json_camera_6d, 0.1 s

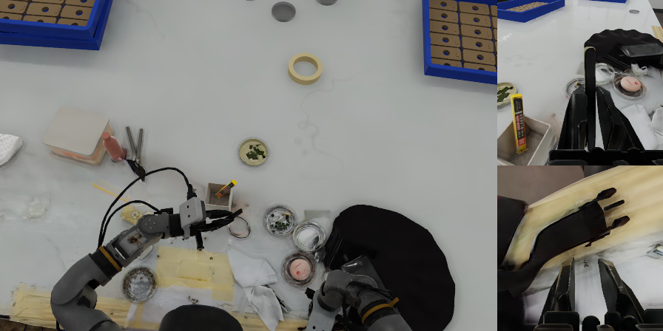R 158 354 961, -13 63 76, -90 -39 17, 23. L -46 116 916, 94 -10 33, 24 88 -40, 10. Camera 1030, 2 -42 -91
{"right": {"position": [0.158, 0.354, 0.961], "rotation": [-0.409, 0.666, -0.624, -0.903, -0.392, 0.174], "gripper": 0.023}, "left": {"position": [-0.046, 0.116, 0.916], "rotation": [0.252, -0.458, -0.852, 0.239, 0.883, -0.404], "gripper": 0.010}}

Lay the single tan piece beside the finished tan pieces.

{"right": {"position": [0.158, 0.354, 0.961], "rotation": [-0.407, 0.668, -0.623, -0.904, -0.392, 0.171], "gripper": 0.017}, "left": {"position": [-0.046, 0.116, 0.916], "rotation": [0.252, -0.459, -0.852, 0.239, 0.883, -0.405], "gripper": 0.004}}
